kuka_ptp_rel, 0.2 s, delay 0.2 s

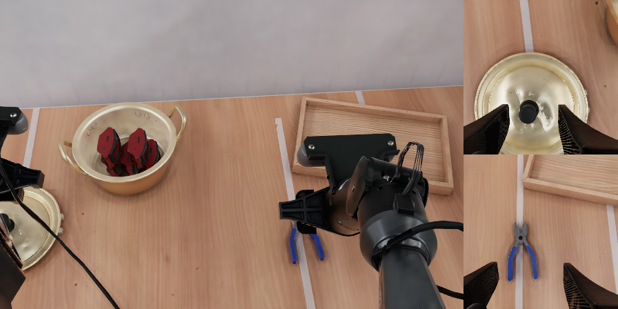R joints -17 62 -31 9 40 -17, 227 -178 103, 44 2 -90, -1 -100 -3, 66. L joints 27 92 -58 -8 48 38, 295 292 84, 24 0 -97, -7 -100 -2, 47. Camera -133 -22 713, 61 -3 -79, -5 -100 0

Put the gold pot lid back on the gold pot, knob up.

R: GRIP(65.8)
L: PTP_REL {A1 0.80, A2 0.23, A3 1.06, A4 -0.29, A5 -1.30, A6 -0.64}
L: GRIP(45.9)
